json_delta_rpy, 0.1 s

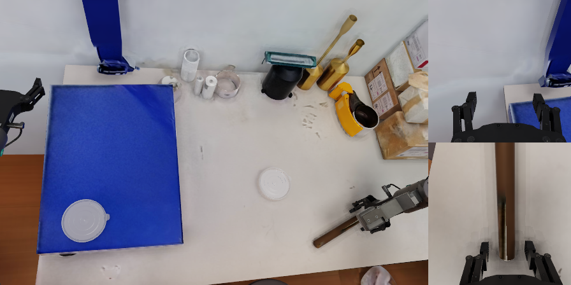R 250 -576 28, -7 19 -98, 94 35 0, 46. L 568 229 226, 94 -14 -30, -15 -99 -1, 72. Camera 150 2 865, 37 -22 -90, -13 -97 19

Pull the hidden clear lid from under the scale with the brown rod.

{"right": {"position": {"x": -0.5, "y": 0.3, "z": -1.6}, "grip": 0.63}}
